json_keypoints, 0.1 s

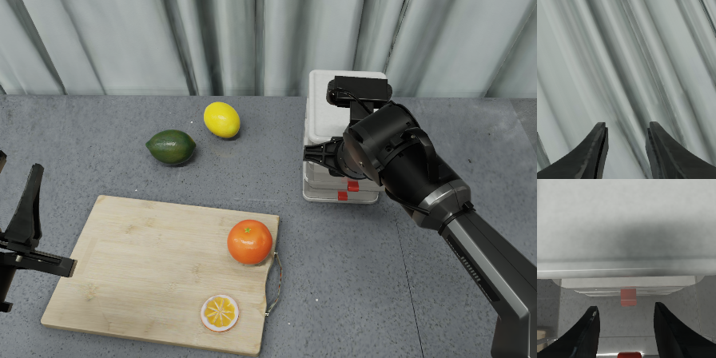R 442 -107 143, 56 -3 -83, -4 -100 1, 31. L 246 233 348, 90 -21 39, -5 -92 -38, 23. Camera 2 4 653, 62 2 -78, 3 -100 0
{"right": {"points": [375.2, -103.9, 242.9, 443.2, -81.7, 143.1, 441.3, -132.9, 143.6]}, "left": {"points": [139.1, 258.5, 300.7, 245.3, 213.1, 339.5, 247.7, 252.5, 355.7]}}

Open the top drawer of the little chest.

{"right": {"points": [371.0, -105.8, 244.9, 440.5, -80.9, 146.7, 438.6, -133.2, 146.1]}, "left": {"points": [139.2, 258.7, 300.5, 245.4, 212.6, 339.0, 247.8, 253.4, 355.9]}}
